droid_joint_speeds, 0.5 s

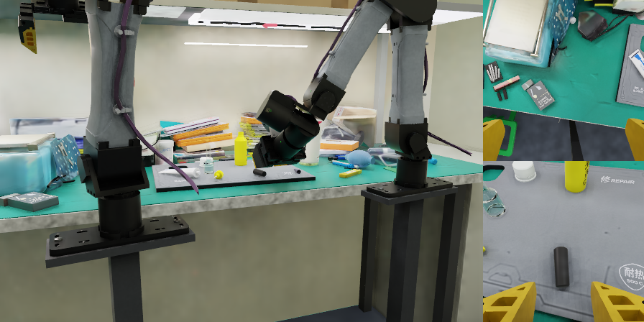R joints 70 93 34 -1 50 53, 223 -72 53, 83 3 -56, 4 -100 -1, 39. L joints 13 77 97 -82 5 11, 274 360 312, 48 2 -88, 2 -100 -1, 93. Camera -582 382 238, 89 -42 -19, -43 -90 -1

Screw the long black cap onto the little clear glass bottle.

[-0.01, 0.01, -0.01, 0.03, -0.01, -0.02, 0.58, 0.00, 0.00, 0.00, 0.00, 0.00, 0.00, 0.00]
